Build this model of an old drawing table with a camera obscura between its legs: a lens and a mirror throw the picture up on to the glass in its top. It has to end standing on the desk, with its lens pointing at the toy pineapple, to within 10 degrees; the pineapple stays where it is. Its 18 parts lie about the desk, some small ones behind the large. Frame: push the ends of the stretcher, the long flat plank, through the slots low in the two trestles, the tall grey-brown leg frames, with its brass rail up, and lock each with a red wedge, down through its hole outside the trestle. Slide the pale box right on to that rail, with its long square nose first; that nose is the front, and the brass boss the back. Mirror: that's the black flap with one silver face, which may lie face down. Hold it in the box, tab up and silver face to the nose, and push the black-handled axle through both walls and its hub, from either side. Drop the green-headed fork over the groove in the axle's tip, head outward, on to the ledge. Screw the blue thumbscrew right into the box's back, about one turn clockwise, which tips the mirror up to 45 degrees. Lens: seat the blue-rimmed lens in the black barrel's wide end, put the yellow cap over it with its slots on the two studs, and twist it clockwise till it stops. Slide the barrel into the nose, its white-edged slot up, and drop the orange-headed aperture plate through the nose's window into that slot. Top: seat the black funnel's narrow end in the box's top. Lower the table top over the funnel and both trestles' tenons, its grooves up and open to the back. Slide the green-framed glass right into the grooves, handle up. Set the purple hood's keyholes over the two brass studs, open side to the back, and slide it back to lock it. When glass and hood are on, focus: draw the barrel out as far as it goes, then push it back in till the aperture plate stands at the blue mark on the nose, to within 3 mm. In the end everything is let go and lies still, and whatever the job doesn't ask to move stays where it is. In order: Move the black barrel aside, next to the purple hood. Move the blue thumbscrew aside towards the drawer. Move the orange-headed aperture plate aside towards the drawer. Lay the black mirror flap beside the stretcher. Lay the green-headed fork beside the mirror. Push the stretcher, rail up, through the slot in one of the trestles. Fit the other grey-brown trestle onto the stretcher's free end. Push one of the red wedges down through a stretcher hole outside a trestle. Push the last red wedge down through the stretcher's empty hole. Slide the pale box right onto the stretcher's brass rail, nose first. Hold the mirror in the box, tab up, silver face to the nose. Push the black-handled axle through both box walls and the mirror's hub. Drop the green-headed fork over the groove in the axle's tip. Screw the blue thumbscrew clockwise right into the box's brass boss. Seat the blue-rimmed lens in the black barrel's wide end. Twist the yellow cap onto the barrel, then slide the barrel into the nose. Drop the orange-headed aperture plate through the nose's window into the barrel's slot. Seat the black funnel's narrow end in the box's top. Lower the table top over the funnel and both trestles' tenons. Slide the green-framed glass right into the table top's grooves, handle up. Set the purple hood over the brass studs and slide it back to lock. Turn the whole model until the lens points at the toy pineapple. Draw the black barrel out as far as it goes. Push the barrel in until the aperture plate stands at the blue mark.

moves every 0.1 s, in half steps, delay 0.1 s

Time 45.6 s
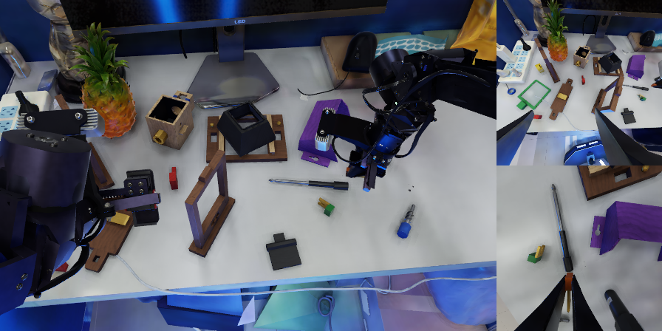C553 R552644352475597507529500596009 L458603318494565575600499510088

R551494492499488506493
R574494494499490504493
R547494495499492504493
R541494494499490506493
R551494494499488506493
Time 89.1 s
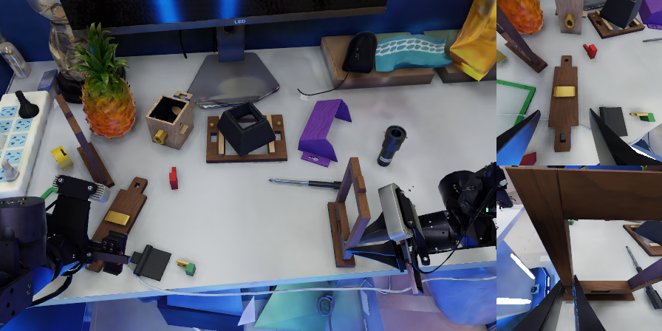C553 R541642316408539501501500600012 L445645326520570568596500472071

L500506516
L500508515
L499510512
L499504510
L500498508
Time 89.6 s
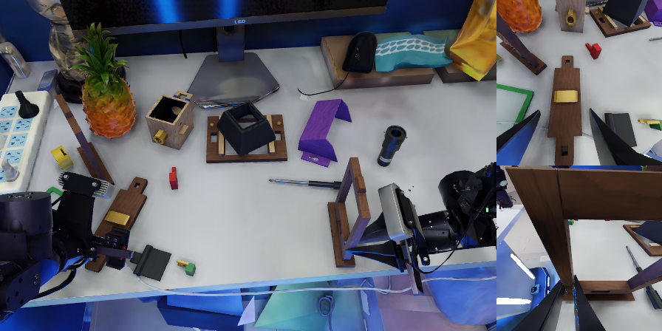C553 R541642316408539501501500600012 L445648329520571568596500472071

L501496504
L501496502
L501496502
L501496502
hold
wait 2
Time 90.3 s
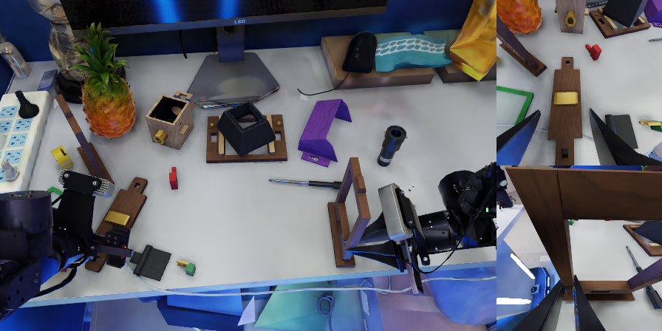C553 R541642316408539501501500600012 L445647329520570568596500472071

L503508511
L504516517
L506520516
L505516512
L505512512
L504508507
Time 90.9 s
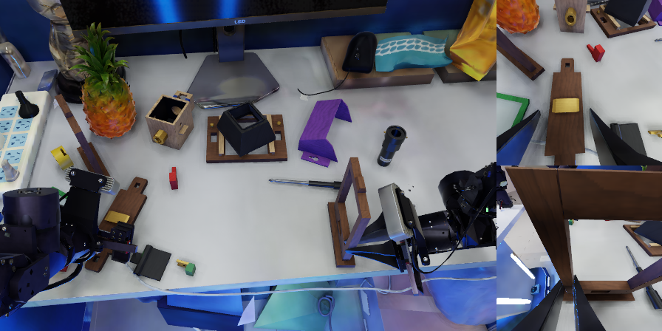C553 R541642316408539501501500600012 L446651333520570568596500471071

L504508507
L506510510
L506514510
L505510505
L501506502498498501460
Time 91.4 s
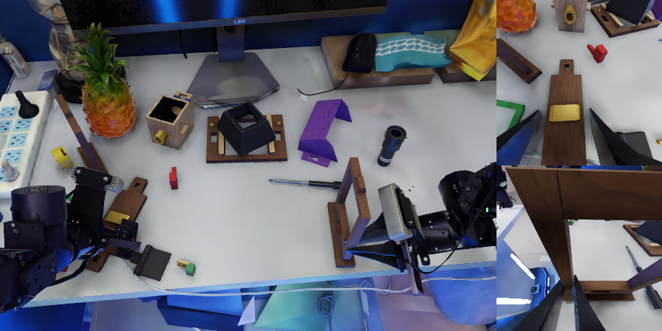C553 R541642316408539501501500600012 L447652335521570568596500471064

L502502500498498500460
L500504498498498501460
L501506496498498501460
L501506496498498500460
L499504498498498500460
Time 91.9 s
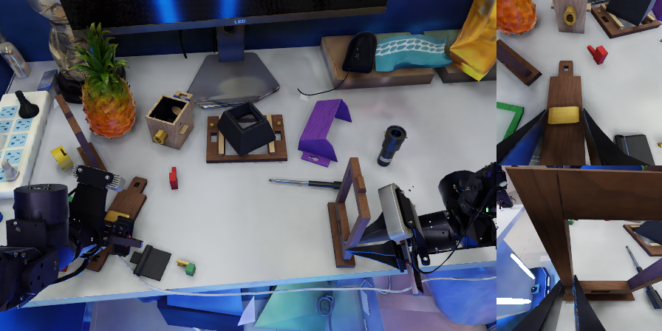C553 R541643316408539501501500600012 L447652335520570569596500471052

L499504498
L499504498
L499504498
L499504498
L499504498
L499504498
L499504498
L500504498
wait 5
L501478496498504501490
L503454497498506501490
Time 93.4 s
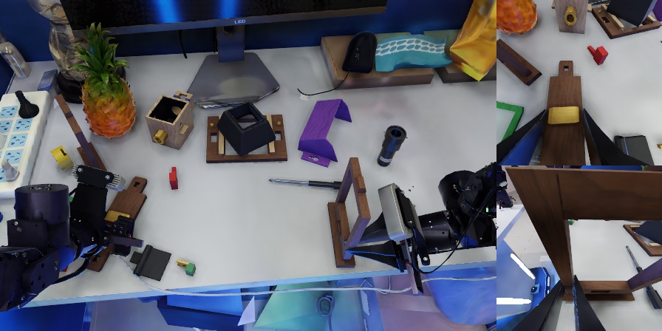C553 R541643316408539501501500600012 L447652335520571568596500472052

L520442495497522503490
L536434505501536504490
L558432507503546503490
L571438504503550503490
L582446500504548501490
